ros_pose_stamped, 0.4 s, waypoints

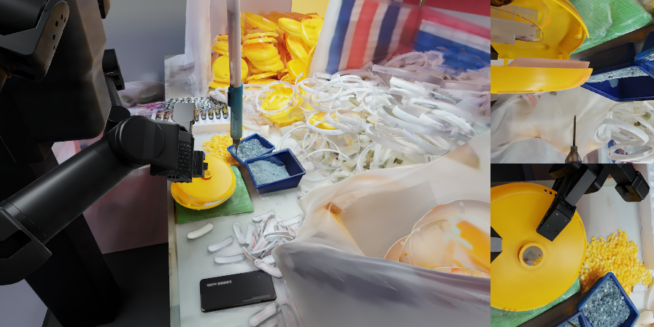R 231 -104 148, 16 65 -74, 97 -25 0, 0. L 226 -6 83, 72 -65 -24, 18 -16 97, 30. Camera 226 -718 613, 18 79 -59, 97 -23 -1
right_pose: {position: {x: 0.2307, y: -0.1039, z: 0.1479}, orientation: {x: -0.738, y: -0.572, z: -0.281, w: 0.221}}
right_gripper: {position: 0.0000}
left_pose: {position: {x: 0.2263, y: -0.0056, z: 0.0826}, orientation: {x: 0.719, y: 0.321, z: 0.253, w: 0.562}}
left_gripper: {position: 0.0299}

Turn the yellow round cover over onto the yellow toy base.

right_pose: {position: {x: 0.2307, y: -0.1039, z: 0.1482}, orientation: {x: -0.738, y: -0.572, z: -0.281, w: 0.220}}
left_pose: {position: {x: 0.2008, y: 0.0141, z: 0.0900}, orientation: {x: 0.715, y: 0.320, z: 0.254, w: 0.567}}
left_gripper: {position: 0.0304}
